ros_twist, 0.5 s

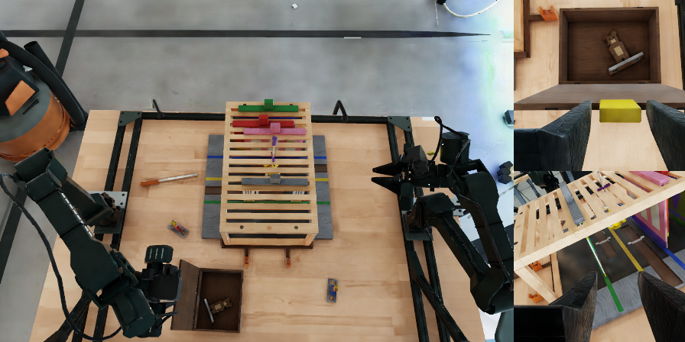R 72 -291 214, 18 91 -37, 90 -30 -31, 30. L -223 211 182, -2 -40 -91, -100 3 0, 39. Camera -297 12 1047, 41 1 -91, 2 -100 0

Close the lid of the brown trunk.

right_twist: {linear: {x: 0.000, y: 0.000, z: 0.000}, angular: {x: 0.00, y: 0.00, z: 0.00}}
right_gripper: {position: 0.030}
left_twist: {linear: {x: 0.000, y: 0.001, z: -0.001}, angular: {x: 0.00, y: 0.00, z: 0.00}}
left_gripper: {position: 0.024}
